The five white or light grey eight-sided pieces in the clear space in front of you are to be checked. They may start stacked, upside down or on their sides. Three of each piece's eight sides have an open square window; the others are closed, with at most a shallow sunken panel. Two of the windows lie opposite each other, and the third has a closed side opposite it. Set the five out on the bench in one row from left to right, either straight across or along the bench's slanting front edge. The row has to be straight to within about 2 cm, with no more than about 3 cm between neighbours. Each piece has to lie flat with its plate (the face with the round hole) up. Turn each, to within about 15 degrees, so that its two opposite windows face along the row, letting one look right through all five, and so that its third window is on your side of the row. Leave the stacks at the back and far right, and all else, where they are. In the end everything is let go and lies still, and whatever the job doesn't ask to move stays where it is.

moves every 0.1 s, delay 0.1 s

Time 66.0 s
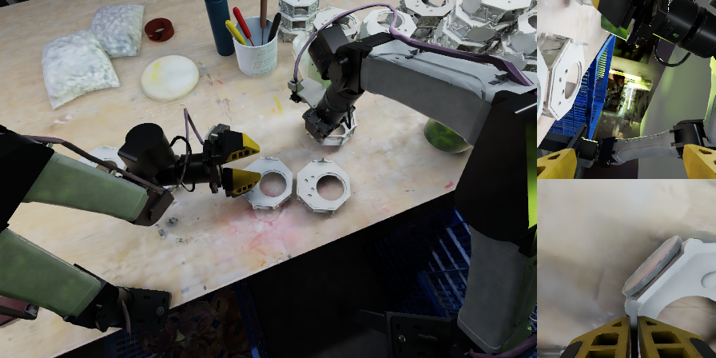C565 R525628340483597516572501569005 L493607306599507511504404528071

R491456502493508513496
R487462501490511519496
R486469499488512521496
R486474494486513522496
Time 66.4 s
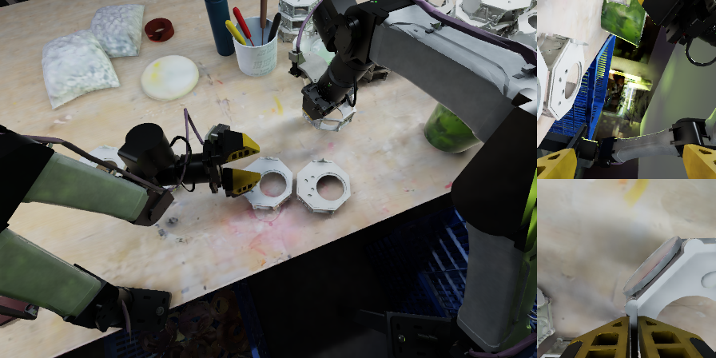C565 R521617343473595515576511564005 L493607306599507511504404528071

R483471493486513524496
R481467493487513525496
R481464493488513526496
R482463493489513526496
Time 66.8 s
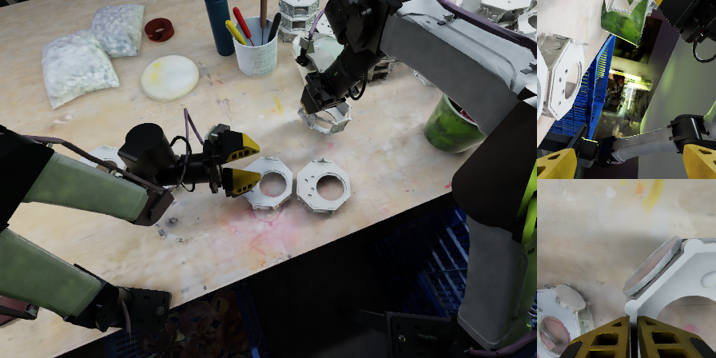C565 R518614342457590507580534549005 L493607306599507511504404528071

R482461492490513527496
R482457489491513527496
R482447489493513528496
R482438491496513529496
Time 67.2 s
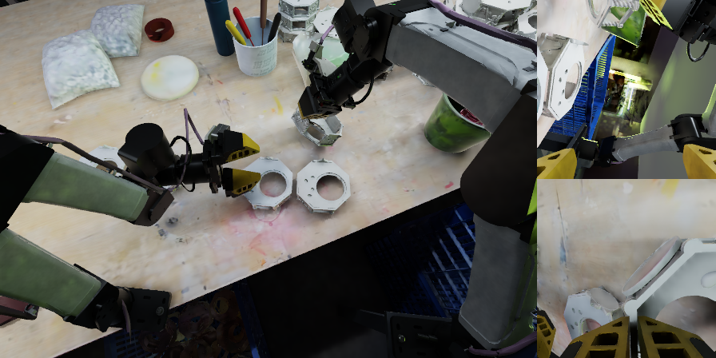C565 R515615338442581501578556528005 L493607306599507511504404528071

R483435492498513530496
R485438491498513530496
R485442490497513530496
R486443490497513530496
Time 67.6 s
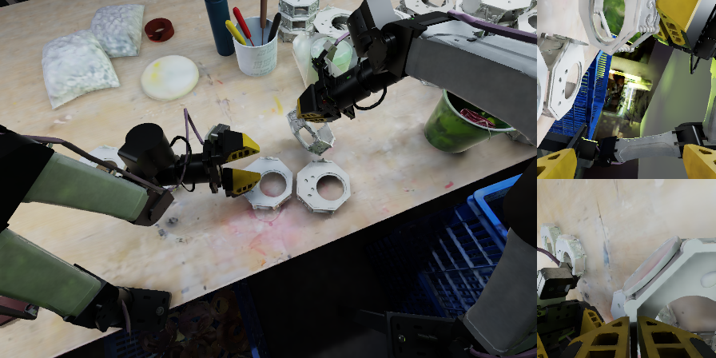C565 R512608333426567504567574509005 L493607306599507511504404528071

R486443491498513530496
R487442491499513530496
R488440491500513530496
R489441490500512529496
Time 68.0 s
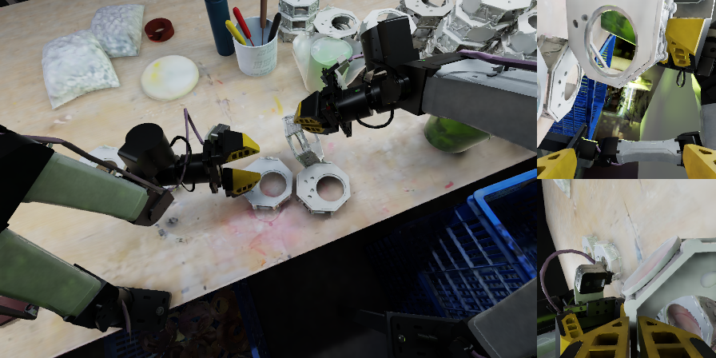C565 R510605327415551511550586489005 L493607306599507511504404528071

R490441491501512529496
R491444497504508523496
R491445496506507522496
R491446495507506520496
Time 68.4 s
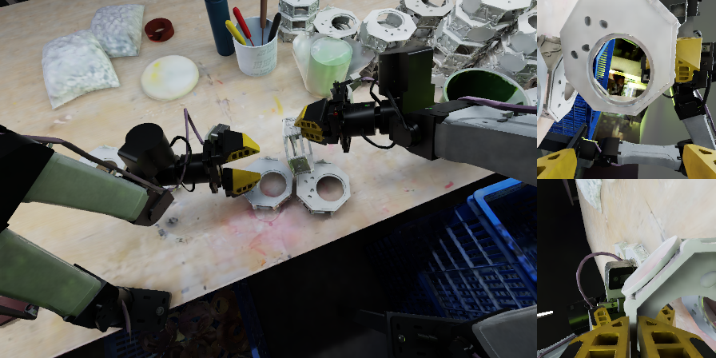C565 R509601324409536521530592473005 L493607306599507511504404528071

R493450490506505519496
R493453494508503515496
R494454497509504514496
R496456496509505513496
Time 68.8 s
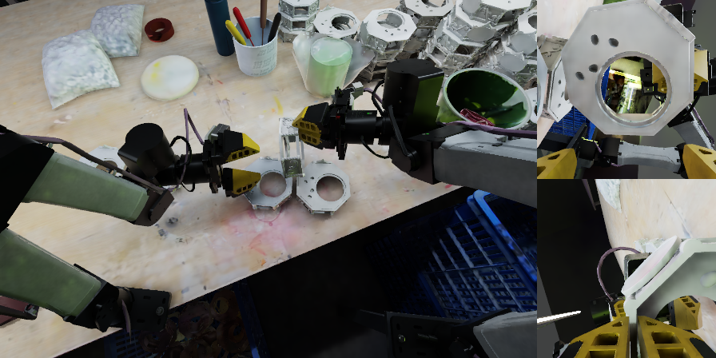C565 R508598321407525526516593467005 L493607306599507511504404528071

R497458494507506514496
R497458494507506514496
R497457496508506513496
R498458498510504511496
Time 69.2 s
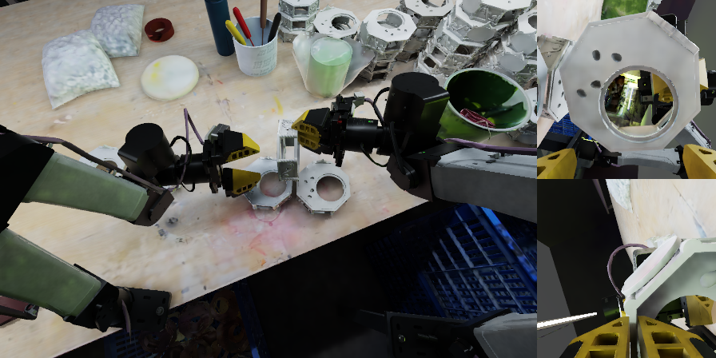C565 R507597318407519530506592462005 L493607306599507511504404528071

R498458500511503508496
R498460501512502506496
R498463500512501505496
R498465500512500505496
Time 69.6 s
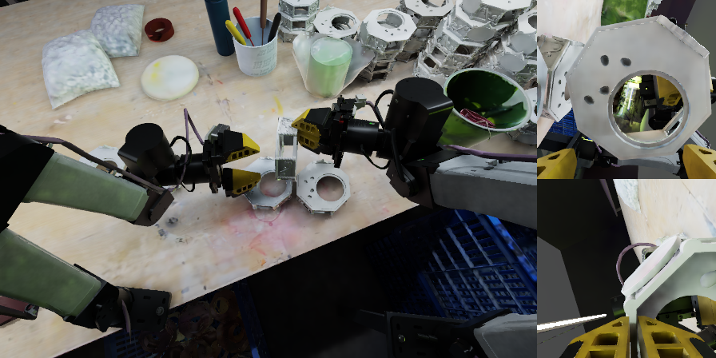C565 R507595318407515533501592462005 L493607306599507511504404528071

R498467499511500504496
R498470499510500504496
R499479500507500503496
R499489502504500501496
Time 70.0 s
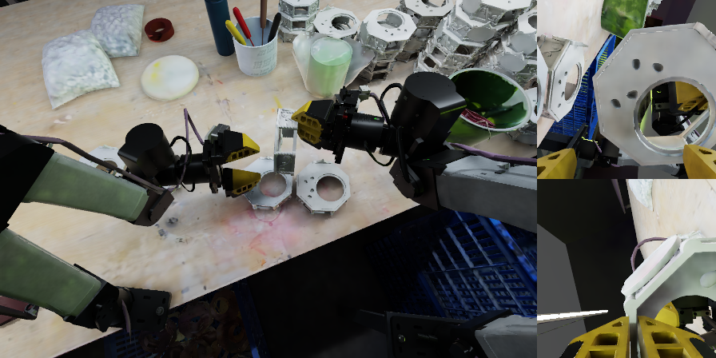C565 R507588318406509534498595469005 L493607306599507511504404528071

R500498503
R500499503
R500500502
R500501502
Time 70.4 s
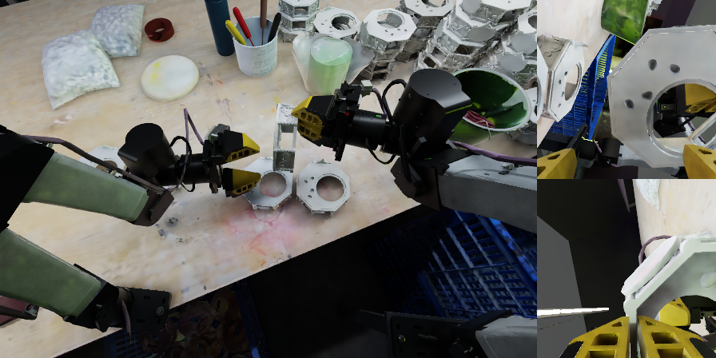C565 R507586318406507534497596471005 L493607306599507511504404528071

R500503501
R500503501
R500504501
R500504500
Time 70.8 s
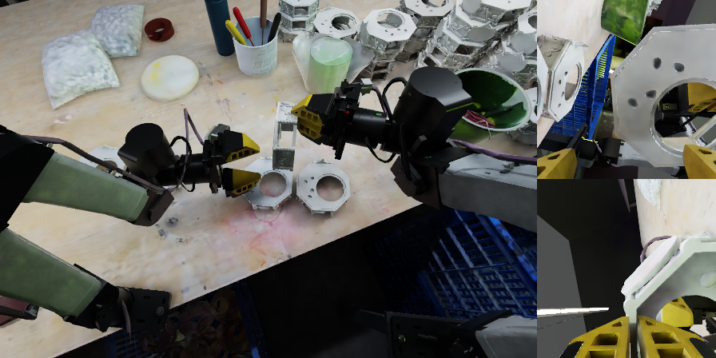C565 R507586318406507534497596472005 L493607306599507511504404528071

R500503500
R500503500
R500502500
hold
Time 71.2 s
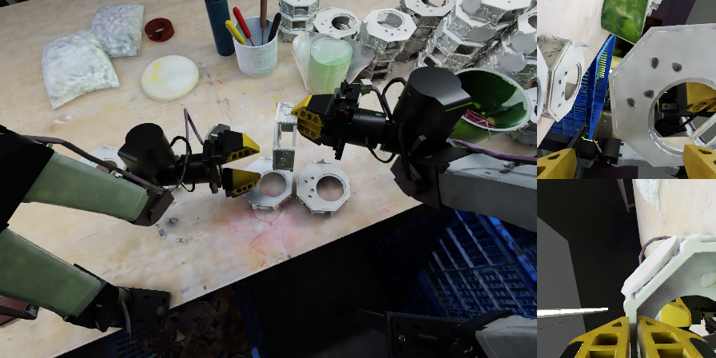C565 R507586318406508534498596471005 L493607306599507511504404529071

hold
L508499502500502499500
L516498504499503498500
L525498506499503498500
L530500507
L528502506
L524503506
